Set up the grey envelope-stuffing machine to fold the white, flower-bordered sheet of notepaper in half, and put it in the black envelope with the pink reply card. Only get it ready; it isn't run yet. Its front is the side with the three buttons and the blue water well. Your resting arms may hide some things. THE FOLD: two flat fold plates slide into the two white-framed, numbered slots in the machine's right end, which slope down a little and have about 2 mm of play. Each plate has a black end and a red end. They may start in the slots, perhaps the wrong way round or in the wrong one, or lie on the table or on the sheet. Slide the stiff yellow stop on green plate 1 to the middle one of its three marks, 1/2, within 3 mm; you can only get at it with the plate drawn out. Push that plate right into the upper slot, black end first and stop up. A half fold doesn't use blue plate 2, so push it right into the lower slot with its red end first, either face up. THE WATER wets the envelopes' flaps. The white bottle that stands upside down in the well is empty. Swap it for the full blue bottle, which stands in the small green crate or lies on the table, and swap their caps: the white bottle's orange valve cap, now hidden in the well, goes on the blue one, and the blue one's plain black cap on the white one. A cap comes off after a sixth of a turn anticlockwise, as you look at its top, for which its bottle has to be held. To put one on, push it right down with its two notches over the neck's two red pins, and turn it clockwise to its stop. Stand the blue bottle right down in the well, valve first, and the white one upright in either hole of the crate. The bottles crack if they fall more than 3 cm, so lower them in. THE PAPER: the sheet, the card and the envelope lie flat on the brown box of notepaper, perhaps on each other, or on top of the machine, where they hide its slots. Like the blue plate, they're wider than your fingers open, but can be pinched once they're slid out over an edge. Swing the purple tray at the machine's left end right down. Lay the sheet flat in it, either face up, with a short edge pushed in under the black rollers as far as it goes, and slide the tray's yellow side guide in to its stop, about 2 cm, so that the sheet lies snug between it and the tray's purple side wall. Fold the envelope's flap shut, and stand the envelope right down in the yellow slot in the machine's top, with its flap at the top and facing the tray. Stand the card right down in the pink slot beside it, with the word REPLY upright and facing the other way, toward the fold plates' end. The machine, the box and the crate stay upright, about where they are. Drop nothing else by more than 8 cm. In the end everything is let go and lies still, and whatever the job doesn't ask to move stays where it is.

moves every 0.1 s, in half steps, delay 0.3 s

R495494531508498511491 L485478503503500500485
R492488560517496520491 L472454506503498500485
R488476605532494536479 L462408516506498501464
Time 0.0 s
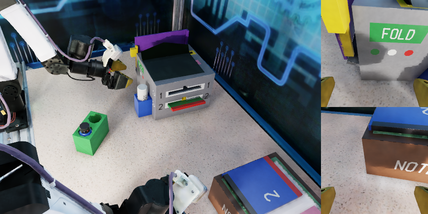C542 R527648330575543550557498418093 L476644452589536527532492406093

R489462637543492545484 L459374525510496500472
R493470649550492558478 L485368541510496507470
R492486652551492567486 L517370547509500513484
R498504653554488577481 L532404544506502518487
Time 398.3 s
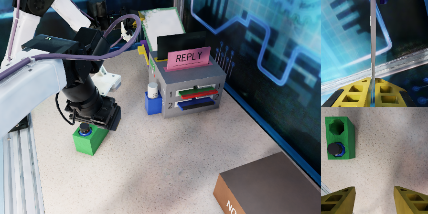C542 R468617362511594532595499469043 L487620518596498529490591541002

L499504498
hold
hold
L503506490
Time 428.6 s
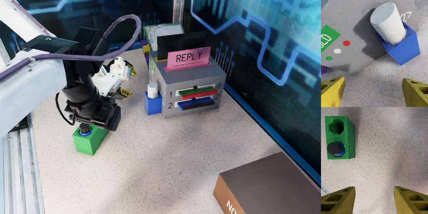C542 R468617362511594532595499469043 L484641431583552519497538408071

L490526500462458506500
L482518516482472506500
L485512516491482504500
L487508517495488504500
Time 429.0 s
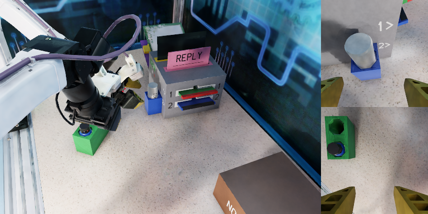C542 R468617362511594532595499469043 L489643421578559518521502402071

L491504514498490501500
L493502510501494502500
L495502506
L496502505
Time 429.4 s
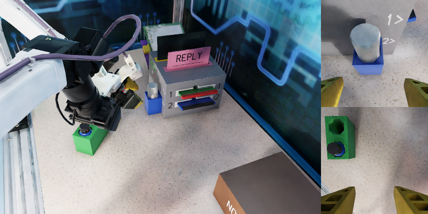C542 R468617362511594532595499469043 L487644422576561521527499404071

hold
hold
hold
L512512506
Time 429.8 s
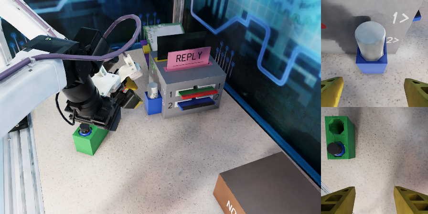C542 R468617362511594532595499469043 L487644423576561523529499404071

L527524513500500500500
L541534519
L556530519500500497500
L560510511500502490500
L560500503499504486500
L556498501499506486500
